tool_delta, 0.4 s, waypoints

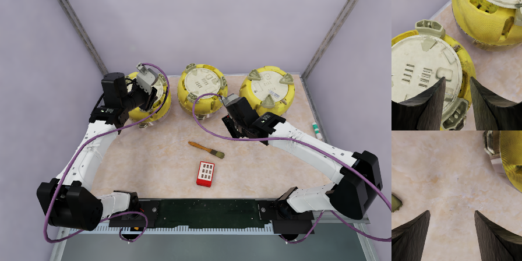R 157 686 404, -6 75 66, 86 -30 41, 55. L -190 582 500, 47 40 79, 76 27 -59, 30. Camera 852, -3 87 50, 100 4 0

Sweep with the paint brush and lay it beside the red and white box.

R480407523528463458501 L500500500500500500501
